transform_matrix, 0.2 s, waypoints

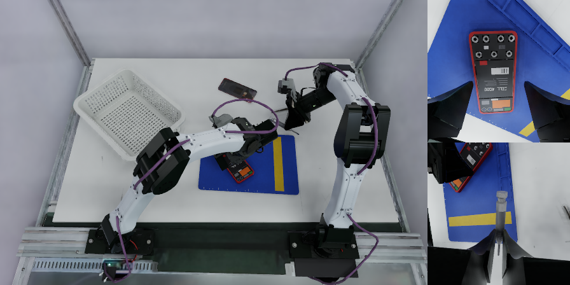R 385 -219 88, -8 72 -69, 93 -20 -32, 14. L 286 -40 37, 44 23 -87, 56 -82 7, 91. Camera -157 15 946, 48 1 -88, 2 -100 -1
right matrix: 0.365 0.928 -0.080 0.385 0.664 -0.199 0.720 -0.219 0.652 -0.316 -0.689 0.088; gripper: 0.014
left matrix: 0.699 0.565 0.439 0.286 0.523 -0.822 0.225 -0.040 0.488 0.072 -0.870 0.037; gripper: 0.091

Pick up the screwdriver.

right matrix: 0.366 0.927 -0.082 0.385 0.664 -0.199 0.720 -0.219 0.652 -0.318 -0.689 0.088; gripper: 0.000
left matrix: 0.701 0.565 0.436 0.283 0.518 -0.823 0.233 -0.032 0.491 0.063 -0.869 0.055; gripper: 0.092
